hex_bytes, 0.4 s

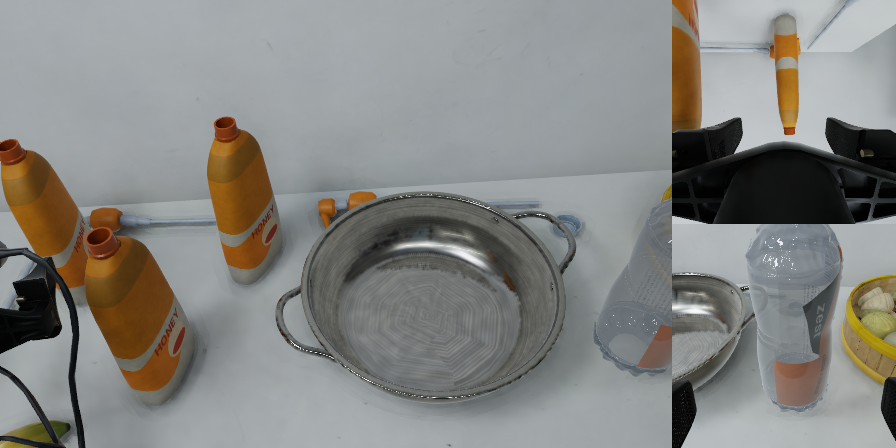R 293 392 215, -14 35 93, 99 1 14, 100. L -329 364 312, -16 29 95, -99 -5 -15, 90. Camera 548, -5 71 70, 100 7 0

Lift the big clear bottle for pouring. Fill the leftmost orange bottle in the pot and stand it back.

80080C7FA8008008000009498419908318287B318B
